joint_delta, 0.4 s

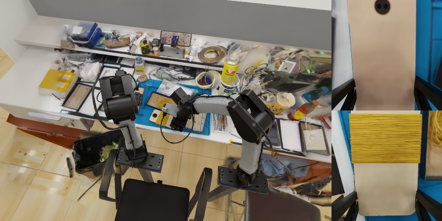R joints 53 111 65 -28 -8 -26, 222 102 16, 6 32 -95, 99 -17 1, 75. L joints 26 96 46 -23 9 22, 304 351 16, 34 -1 -94, 5 -100 2, 75. Camera -216 69 838, 52 10 -85, 19 -98 0

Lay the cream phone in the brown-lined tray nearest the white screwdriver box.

R501475539455502508484 L500479534467493498485
